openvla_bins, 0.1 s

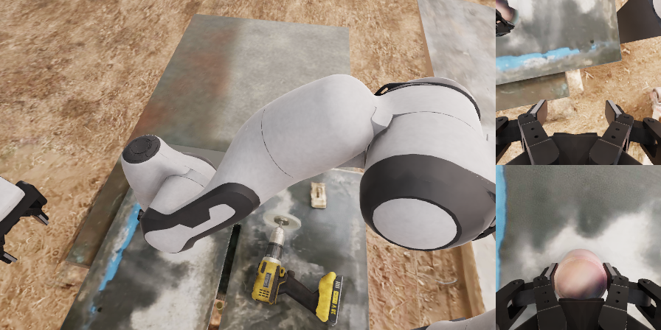R -192 169 824, -2 60 80, 100 3 0, 53. L -410 135 594, 0 60 80, -38 74 -56, 70. Camera 782, 0 -60 -80

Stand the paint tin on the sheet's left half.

128 128 128 128 128 128 39 128 128 128 128 128 128 211
